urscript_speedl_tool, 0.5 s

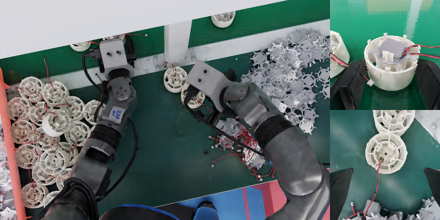R 85 856 202, -39 89 25, 54 1 84, 80. L -117 902 350, -16 33 93, 98 0 17, 51. Camera 917, 0 98 20, 100 0 0

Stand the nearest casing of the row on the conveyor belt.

speedl(in_tool([0.002, -0.001, 0.006, 0.00, 0.00, 0.00]), a=5) # right
rq_move(2) # right
speedl(in_tool([0.003, 0.000, -0.002, -0.01, 0.00, 0.01]), a=5) # left
rq_move(37) # left
